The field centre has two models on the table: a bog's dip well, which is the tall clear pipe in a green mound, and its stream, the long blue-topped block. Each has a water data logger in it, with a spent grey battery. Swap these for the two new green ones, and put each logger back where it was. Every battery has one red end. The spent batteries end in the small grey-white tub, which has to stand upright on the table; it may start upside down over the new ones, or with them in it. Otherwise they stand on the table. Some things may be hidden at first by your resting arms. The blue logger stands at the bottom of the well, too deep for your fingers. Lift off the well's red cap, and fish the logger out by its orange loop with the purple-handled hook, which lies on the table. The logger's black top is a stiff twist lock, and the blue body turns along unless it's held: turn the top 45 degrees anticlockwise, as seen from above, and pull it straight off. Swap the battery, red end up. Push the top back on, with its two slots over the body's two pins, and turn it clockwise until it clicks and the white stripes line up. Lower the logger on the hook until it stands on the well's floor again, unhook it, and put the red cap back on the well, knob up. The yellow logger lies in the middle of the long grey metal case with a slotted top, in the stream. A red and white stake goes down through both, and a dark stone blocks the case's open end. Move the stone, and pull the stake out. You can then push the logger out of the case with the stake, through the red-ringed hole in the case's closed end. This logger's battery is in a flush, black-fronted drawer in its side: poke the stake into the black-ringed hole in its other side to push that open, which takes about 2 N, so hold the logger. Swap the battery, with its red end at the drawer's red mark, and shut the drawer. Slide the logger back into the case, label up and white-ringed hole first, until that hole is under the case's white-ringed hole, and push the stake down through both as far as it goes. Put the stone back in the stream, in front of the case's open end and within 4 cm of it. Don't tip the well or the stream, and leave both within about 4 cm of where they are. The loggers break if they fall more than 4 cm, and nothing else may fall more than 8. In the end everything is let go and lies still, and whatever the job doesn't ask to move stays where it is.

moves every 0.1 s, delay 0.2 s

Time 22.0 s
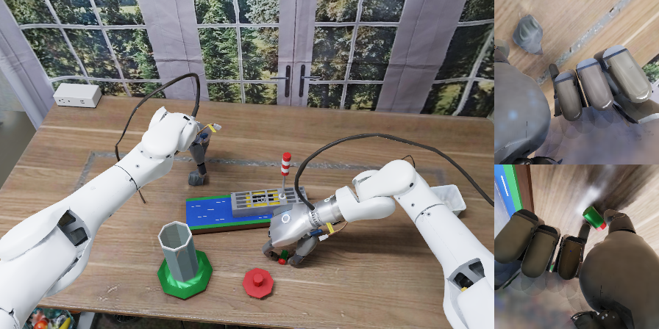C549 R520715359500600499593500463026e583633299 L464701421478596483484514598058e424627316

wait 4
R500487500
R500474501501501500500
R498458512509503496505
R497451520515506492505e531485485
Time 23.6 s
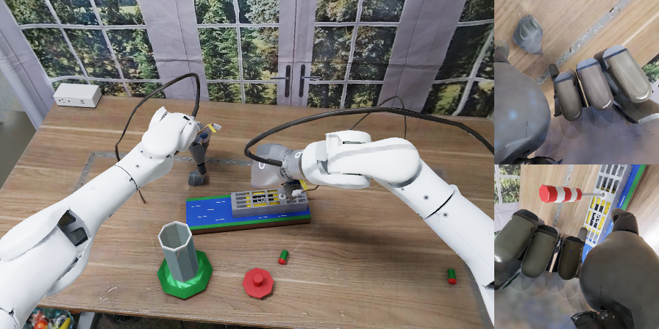C549 R517670382537580547580498440044e594626294 L464701421478596483484514598058e424627316

R495485507506501496500
R496496501
hold
hold
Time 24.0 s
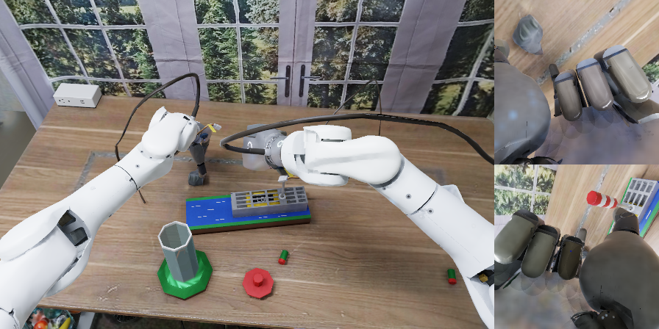C549 R514660387545569556578500437048e591626298 L464701421478596483484514598058e424627316

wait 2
R504507504
R508514510
R512520513
R514522513
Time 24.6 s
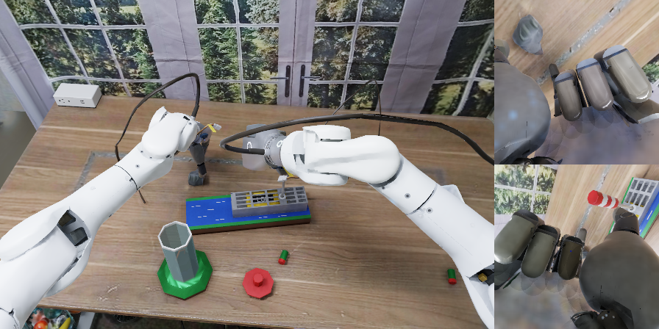C549 R515661389545569557578501438048e591626298 L464701421478596483484514598058e424627316

R513520511
R511518510
R506511505499500500460
R503506500499500500460
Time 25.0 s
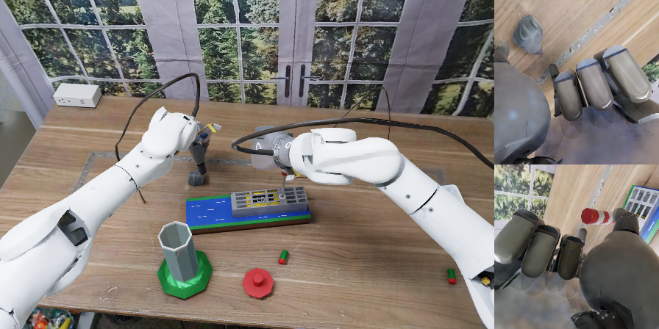C549 R519667394545569557578500437048e591627297 L464701421478596483484514598058e424627316

R501502499500500500479
R501502499500500500487
R501502499500500500487
R501502499500500500487
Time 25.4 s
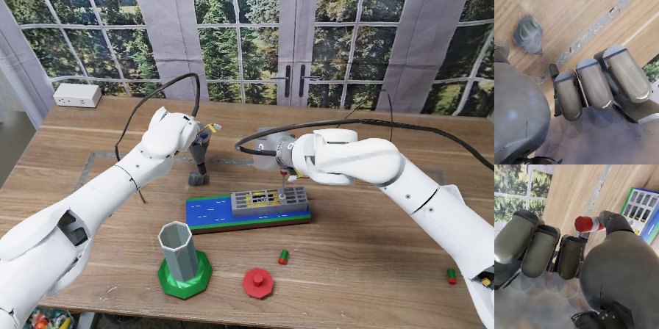C549 R520669395545569556578500437015e591627297 L464701421478596483484514598058e424627316

R501501499
hold
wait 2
R501487500
R501474500
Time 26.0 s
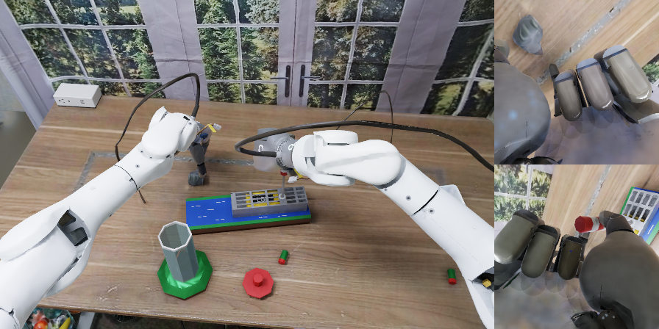C549 R520669395545569557578500438015e592627297 L464701421478596483484514598058e424627316

R502457503
R502448505
R507454508501502503490
R513463510499504505490
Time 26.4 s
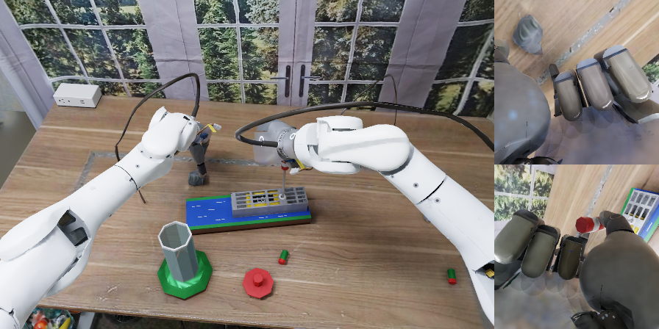C549 R520660393545570555578499438016e592623299 L464701421478596483484514598058e424627316

R531483513495510512490
R545495517492515518490
R559508518488519521490
R562512516487520523490
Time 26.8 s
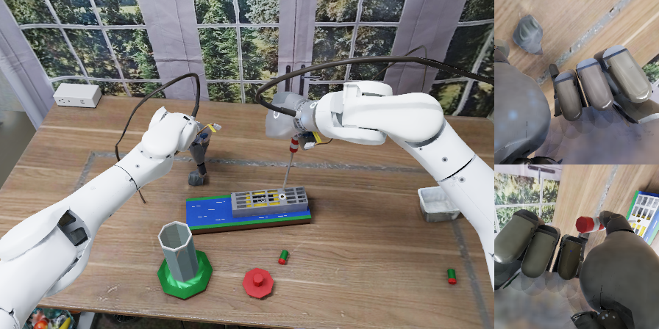C549 R525650395541576550575504434016e594618300 L464701421478596483484514598058e424627316

R563516513487521524490
R563519510487521524490
R559525506487520524490
R558529503487520524490
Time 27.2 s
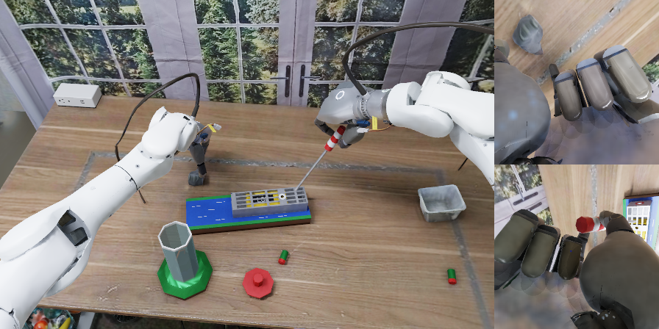C549 R551655401520595523549511413016e602618291 L464701421478596483484514598058e424627316

R550538497486520524490
R543544494486520524490
R534552489486520525490
R528556485486520525490
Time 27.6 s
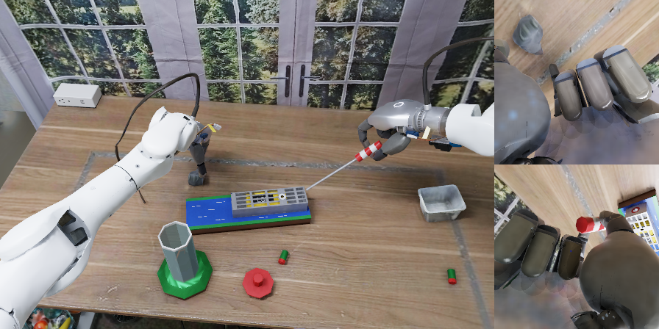C549 R571667400489599504520506402016e604621286 L464701421478596483484514598058e424627316

R521557481486519523490
R517556480486518522490
R511544484490514518490
R507534487492511513490
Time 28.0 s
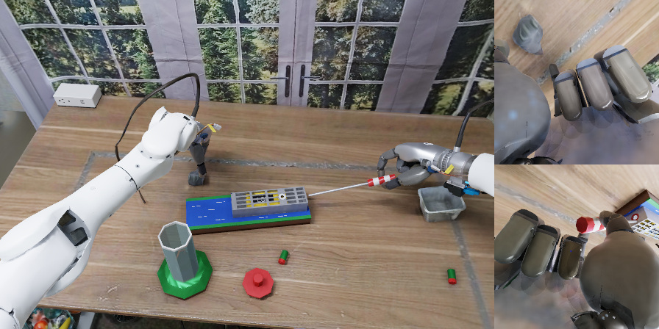C549 R581688394455589494493490401016e602628282 L464701421478596483484514598058e424627316

R503515495496506507490
R501504500499502502490
R499498503
R498497503
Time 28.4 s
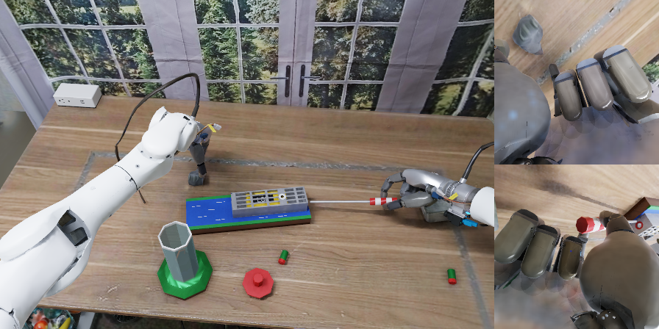C549 R584700389442581492483479404016e599634281 L464701421478596483484514598058e424627316

R498497503
R498497503
R499498502
R499499501
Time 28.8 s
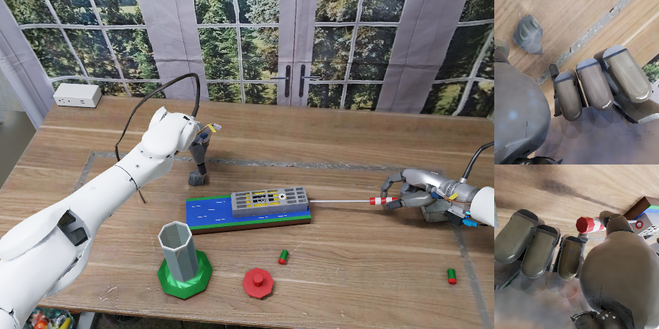C549 R584699389442581492484479404016e599634281 L464701421478596483484514598058e424627316

hold
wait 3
R497500500500499503490
R495501500501499505490
R496501500500500503490
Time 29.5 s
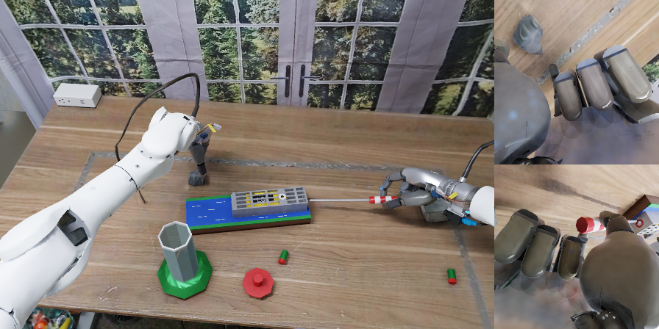C549 R584699390441580493484479403016e599634282 L464701421478596483484514598058e424627316

hold
Re499499503
R502501499e498499504
R502501499e498499504
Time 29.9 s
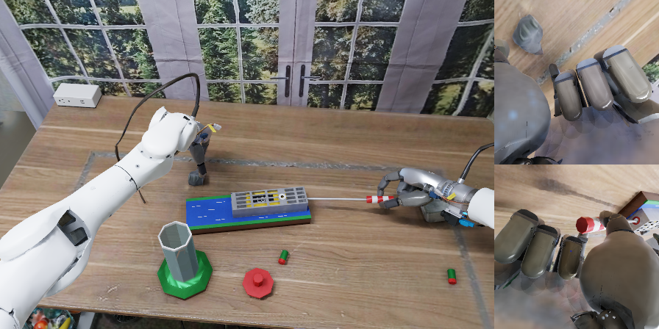C549 R582699390438578493485479403016e597634284 L464701421478596483484514598058e424627316

hold
hold
hold
hold
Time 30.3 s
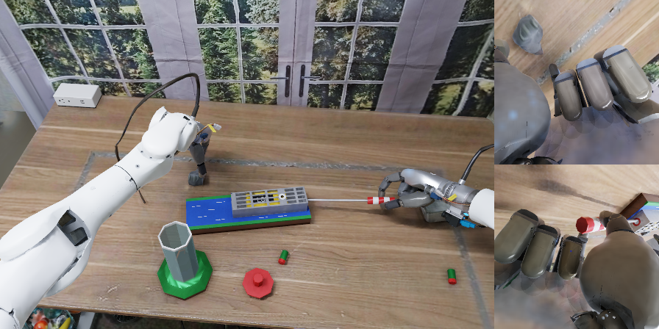C549 R583699390438578493485479403016e597634284 L464701421478596483484514598058e424627316

R499498500
R499497499
R497500499
R494503499
R491503499
R491503499
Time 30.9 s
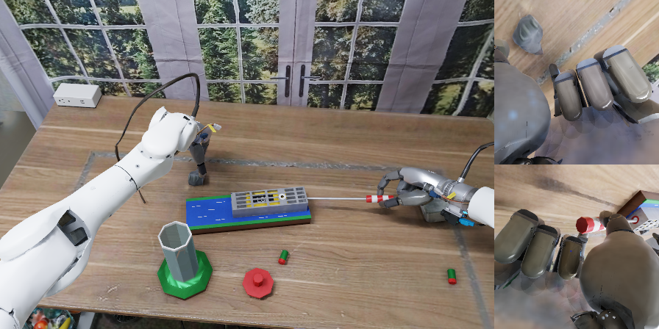C549 R581698390438578493485479403016e598634283 L464701421478596483484514598058e424627316

R495503499
R499502499
hold
hold
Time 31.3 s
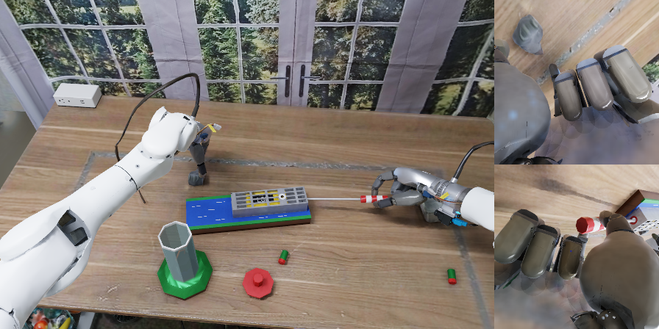C549 R578699390438578493485479403016e598636281 L464701421478596483484514598058e424627316

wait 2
R491503500 L505495493
R481505501 L511491485501501501500
R473507501 L520485476502502502505
R471507502 L525482468502502502505
R469508503500498502490 L531483461502502502507
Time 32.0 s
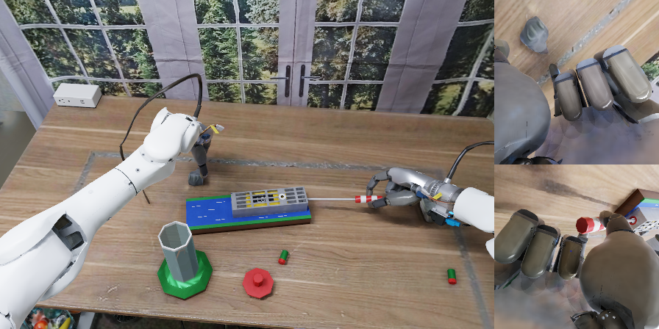C549 R574700391438578493484479403016e597637279 L466698418476596483484513598059e422629315

R469508504500496503490 L534486456503502503505
R470508506500494504490 L534494458502503502505
R471506508500493504490 L532500460501503502500
R470506507499494504490 L522502470
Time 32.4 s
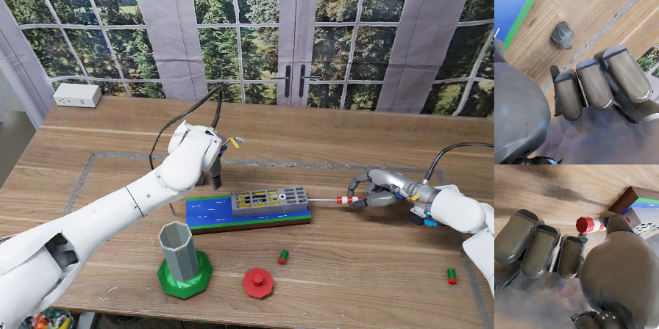C549 R563703393436577491488479403016e594640281 L476691403472595487485509598066e418633311

R469505506499495503490 L519502477501502501500
R472503504499496502490 L510501488e499496502
R476501503500497502490 L505501494e497493505
R487501502 L500499501
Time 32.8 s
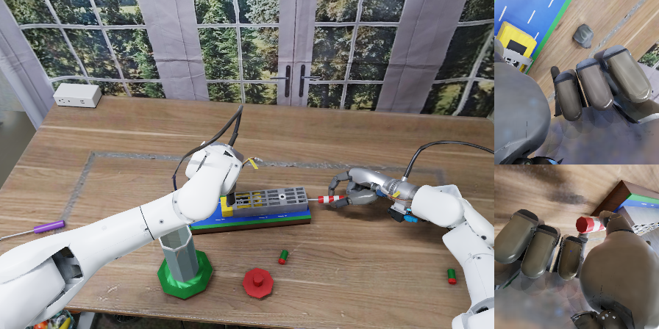C549 R553705395434574486496478402016e586639291 L483691393470595489486507599068e419636309

R495500501 L500498503
hold
hold
hold
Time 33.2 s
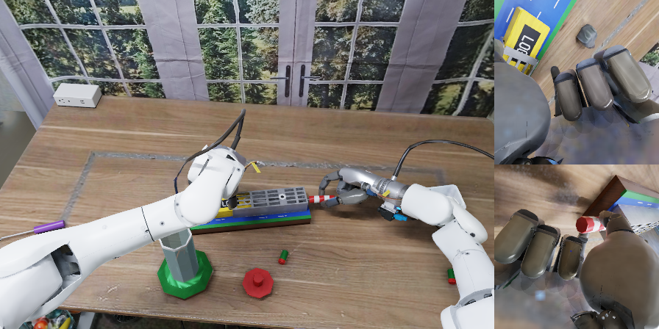C549 R547706395433572485499478402016e583639294 L484692391470595490487507599068e418634310

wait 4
R511499499500501499490 L498508498500498500500
R523497498500502498490 L494516497500496500500
R537494495500506496490 L492524494499496500500
R543491492500508495490 L492527494499497500500
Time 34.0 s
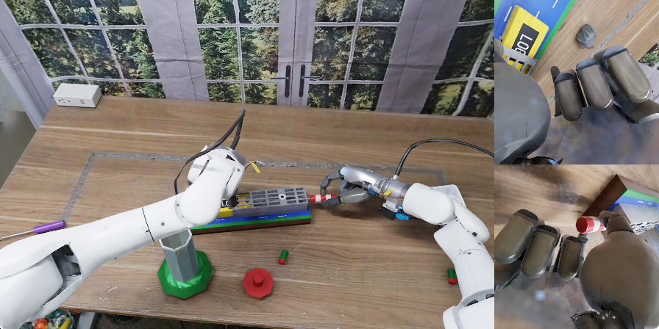C549 R549705395433573485498478402016e585639292 L484693391470595490485506599068e418635310

R544491488501507495490 L493524495
R543492488501506496490 L493522495e496503496
R544492490500503498490 L495513497500500500460e496499499
R545493493 L495505499500500501460
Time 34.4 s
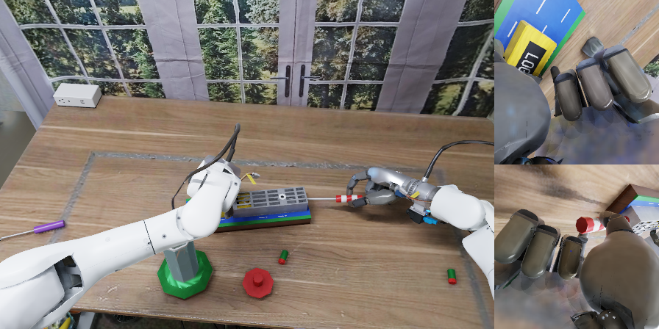C549 R566702392437577491488479403016e594638282 L481702390471595488482507598068e418638307

R538494497 L498499501500499500460
R530494499 L499499501500499500463
R514497501 L499499501500500500463
R505498502 L499499501500500500463
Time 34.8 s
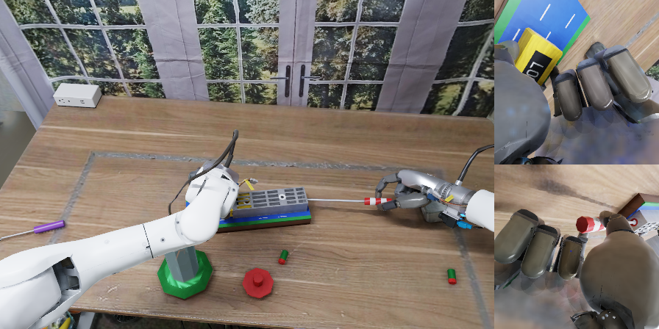C549 R582699389438578492486479403016e597635283 L481705389471595488482507598040e418638307

R499499501e501500498
hold
hold
hold
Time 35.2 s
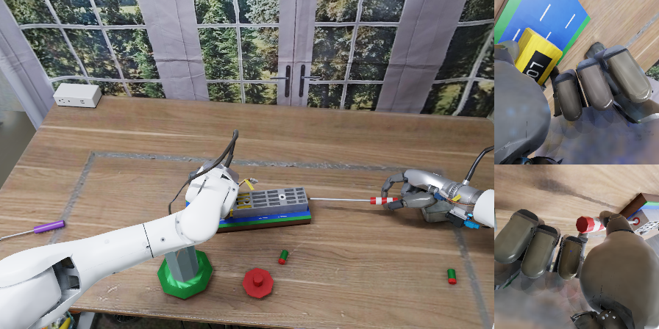C549 R584699389437578492486479403016e596633287 L481705389471595488482507598040e418638307

hold
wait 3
R500488500 L489499499
R499475500 L478499498
R488469499501502500490 L474495497500499507490
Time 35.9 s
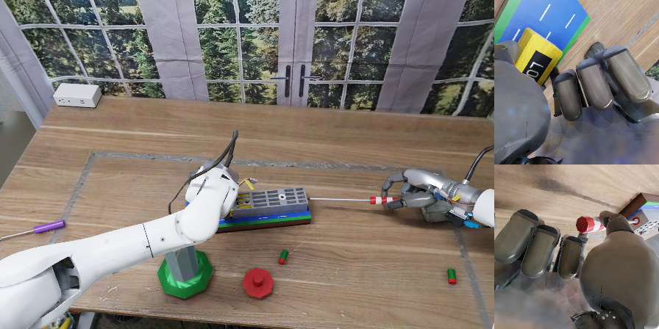C549 R584698389437578492486479403016e597633285 L480705389471595488482507598040e417638307

R476472499501503500490 L475491497499500514490
R455487496501504501490 L481488498499501514490
R442499498501507502490 L484489499499501512490
R432506496501508502490 L490490498499500507490e499482512
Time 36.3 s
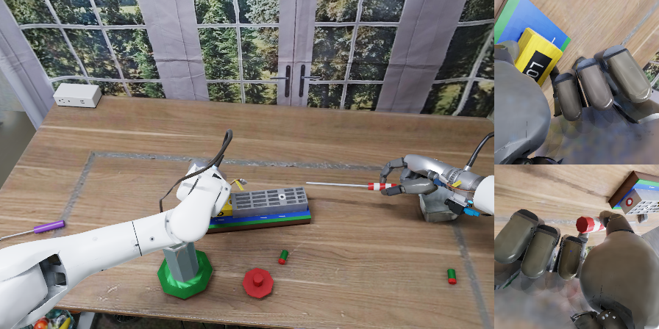C549 R578686392437577497481481404016e603633273 L470702388460591486480506598040e413635308

R430506497501508502490 L496490498499500503490e497482511
R428503498501507503490 L496481500
R428503499502508503490 L495475501
R428504500502508503490 L489479510501495498490
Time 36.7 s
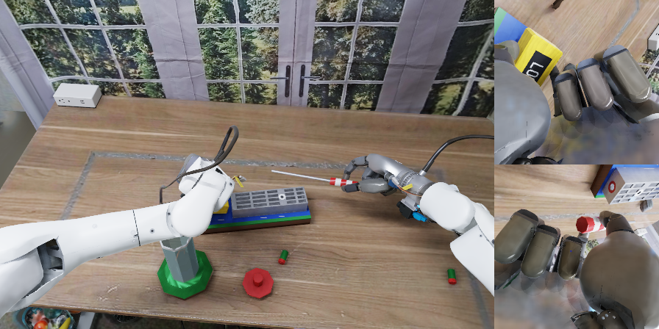C549 R554686393436576508468483407016e602639264 L465697388452587485479505598040e413629312

R427504499501507503490 L484485519502489496490
R426502501501507503490 L473492532503481494490e508486511
R426499503502508503490 L468496541503477493490e515486513
R426500503502508504490 L461495551504474493490
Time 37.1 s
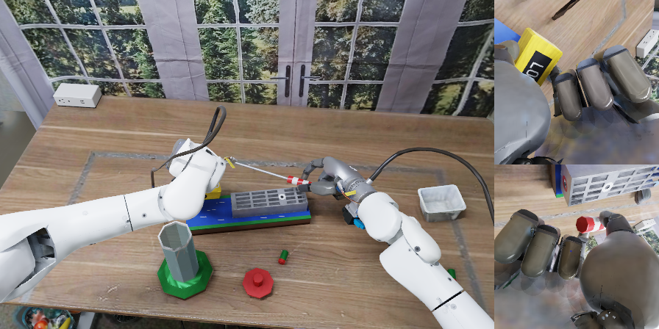C549 R528688395436574518457484411016e592650266 L460690393458589482469505595040e412625314

R425501502501507504490 L460496552505472492490
R431502502501506503490e450514518 L463497548504473492490
R438502502501506502490 L467498542503476492490
R451502501501504501490 L475498533503481494490
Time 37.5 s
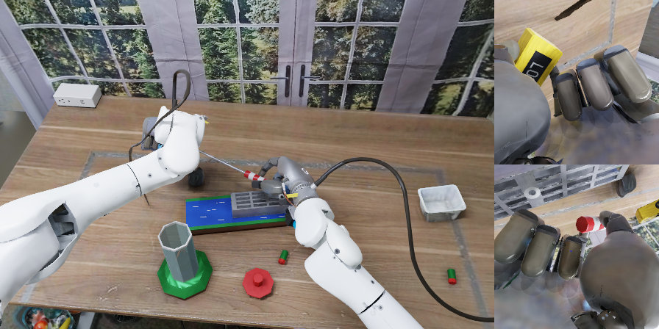C549 R502688398436571529446485417016e573659272 L445689413476594475438505578040e422620319

R459501498500503502490 L483497524502486496490
R483502500 L494500510500493498490
R493501499
hold
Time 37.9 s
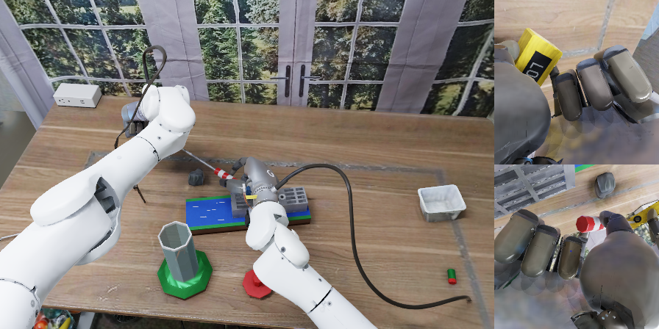C549 R485689399436569534441485421016e559661276 L435688426489596474421508561040e439615323

L503501500
L503501500
L502501500
hold
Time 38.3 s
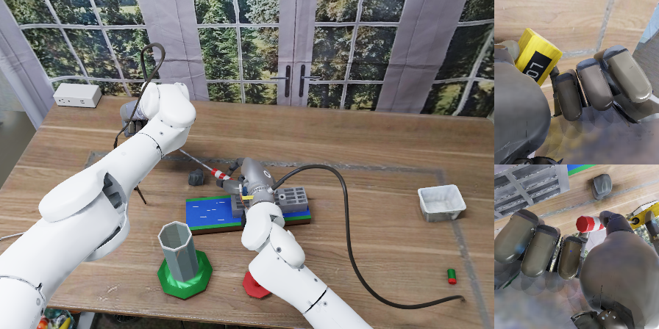C549 R484689399436569534441485421016e557661276 L435688426490596473421508560040e442613323

hold
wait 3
R498502502501499500490
R496504503
R496504503
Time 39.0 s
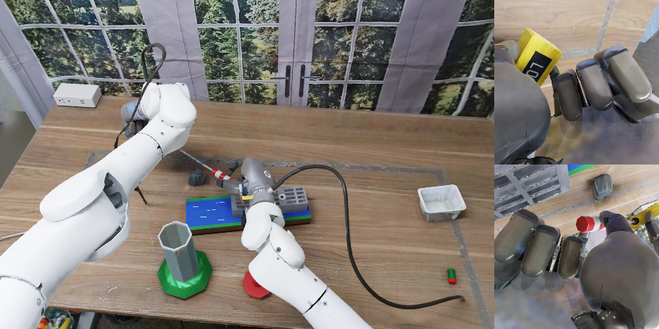C549 R484689399436569534441485421016e557661276 L435688426489596474421508560040e443613323

R494502503
R493500503
R493499503
R494499503
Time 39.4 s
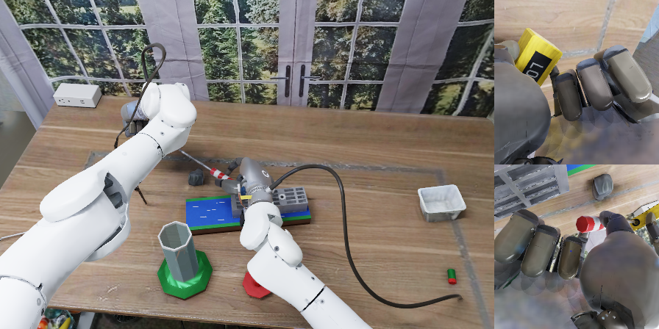C549 R482690401437569535441486420016e556661277 L435688426489596474421508560040e443613323

R493499504
R492498504 L502500499
R491497504 L503500499
R490496503 L505501499
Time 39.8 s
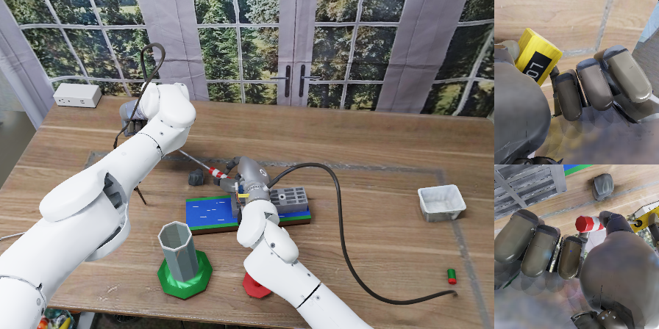C549 R482691402437570535441486421015e555661278 L434688426489596474421507560040e443613323

R489495503 L506502499
R489494502 L507502498
R492494501 L509502498
R493493500 L510503498
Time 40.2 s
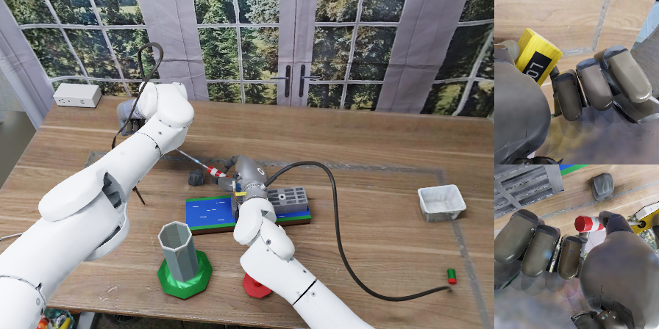C549 R480692404438570535440486421015e553660280 L432687427488596475420506560040e442613323

R492493500 L510504497
R492493500 L510504497
R493493500 L510503497
R493493500 L510503497
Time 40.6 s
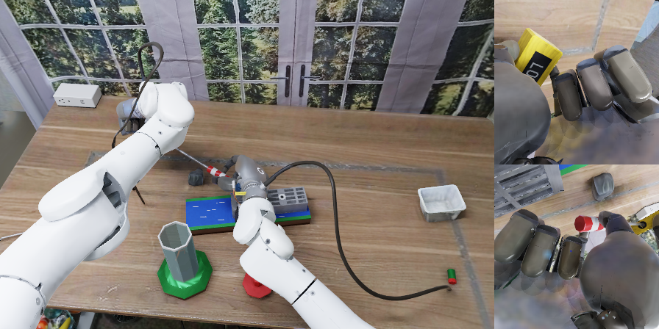C549 R480692404438570535440486421014e553660280 L432687427488596475420506560040e442613323

R492494499501498502490 L509504497
R492494499501498502490 L509504497
R492494499 L509504497
R492494499 L510505497
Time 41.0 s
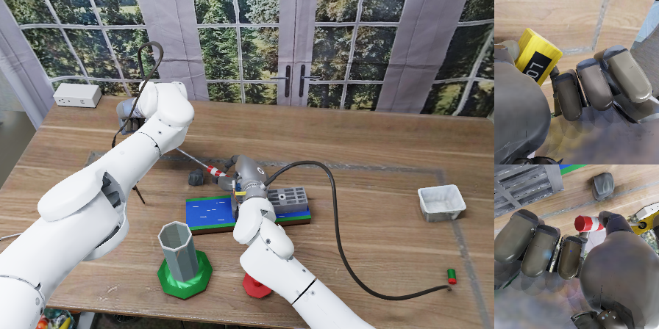C549 R481692404438570535440486421014e553660280 L432686427488596475420506560040e442613323

R492494499 L510505497
R493494499 L510504497
R493494499 L510504497
R493494499 L510504497
